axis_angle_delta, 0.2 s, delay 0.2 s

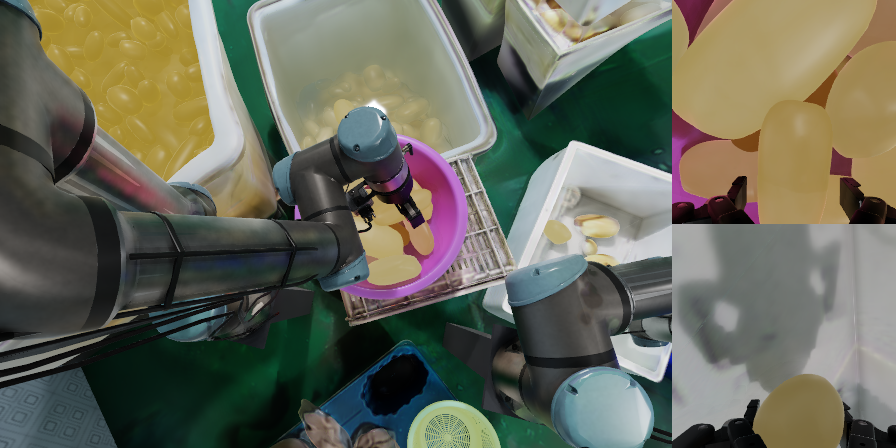R 238 -607 80, -30 45 -84, -78 38 49, 60. L 283 -6 675, -3 -26 -97, 72 66 -20, 78. Camera 81 12 1414, 17 16 -97, 22 -97 -12

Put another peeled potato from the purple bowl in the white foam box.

right position: 0.0 0.1 -0.4; rotation: 0.69 -0.55 -0.47 0.1; gripper: 7.9
left position: 0.0 -0.1 -0.3; rotation: 0.78 -0.06 0.62 0.1; gripper: 3.8
